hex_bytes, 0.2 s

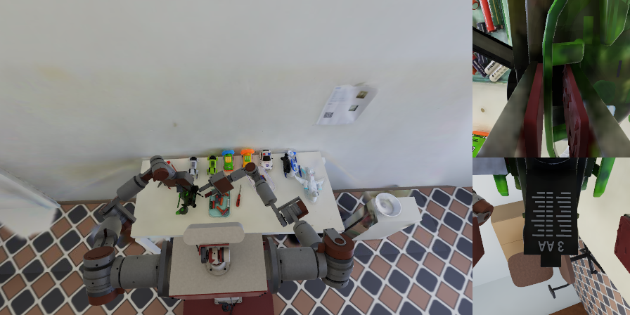R -177 1286 557, -88 29 -37, 33 94 -3, 70. L -267 1271 573, 34 94 -4, -94 34 9, 9. Camera 1410, 0 85 52, 100 0 0

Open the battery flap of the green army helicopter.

7F77FB78C7F37F97EC00182E81382B7D5784649FFF
